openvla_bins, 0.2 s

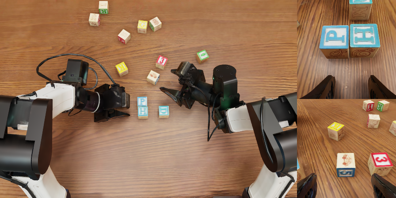R 62 -53 895, -82 -32 48, 49 -83 27, 61. L -69 29 911, 77 17 62, 3 95 -30, 33. Camera 893, 0 -31 -95

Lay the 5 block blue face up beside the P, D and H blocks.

128 128 128 128 128 128 162 128 128 128 128 128 128 85
